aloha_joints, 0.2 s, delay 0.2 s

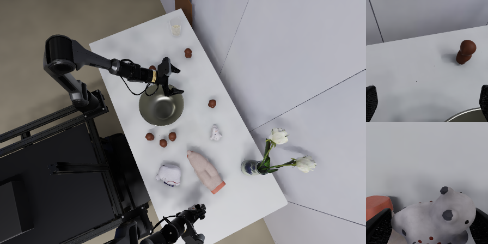R joints -14 77 -18 60 6 14, 257 -347 78, 53 -3 -85, -85 -6 -53, 74. L joints -11 99 -42 18 -22 -17, 424 195 143, 80 -26 -55, -28 -96 5, 98. Camera 279 -163 953, 10 21 -97, 91 -41 0
[-0.200, 1.733, -0.737, 0.306, -0.391, -0.288, 0.98, -0.251, 1.341, -0.320, 1.056, 0.104, 0.237, 0.74]

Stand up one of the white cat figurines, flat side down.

[-0.357, 1.902, -1.010, 0.155, -0.181, -0.198, 1.00, 0.024, 1.415, -0.247, 1.201, -0.397, 0.115, 0.34]
